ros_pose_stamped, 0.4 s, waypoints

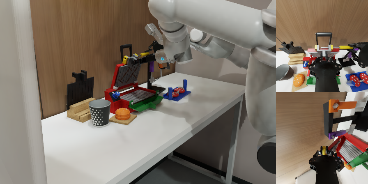R 652 -87 228, 88 26 -40, -41 -1 -91, 15. L 626 34 209, 95 0 -30, 0 -100 0, 12. Camera -152 909 467, 62 -71 -32, -75 -66 0
right_pose: {position: {x: 0.6520, y: -0.0867, z: 0.2281}, orientation: {x: -0.642, y: 0.535, z: -0.306, w: 0.456}}
right_gripper: {position: 0.0150}
left_pose: {position: {x: 0.6264, y: 0.0336, z: 0.2093}, orientation: {x: 0.807, y: -0.001, z: 0.591, w: 0.001}}
left_gripper: {position: 0.0119}

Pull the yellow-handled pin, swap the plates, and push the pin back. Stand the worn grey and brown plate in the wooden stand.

right_pose: {position: {x: 0.6522, y: -0.1288, z: 0.2280}, orientation: {x: -0.642, y: 0.536, z: -0.307, w: 0.455}}
right_gripper: {position: 0.0000}
left_pose: {position: {x: 0.6264, y: 0.0335, z: 0.2092}, orientation: {x: 0.807, y: 0.000, z: 0.591, w: 0.001}}
left_gripper: {position: 0.0000}
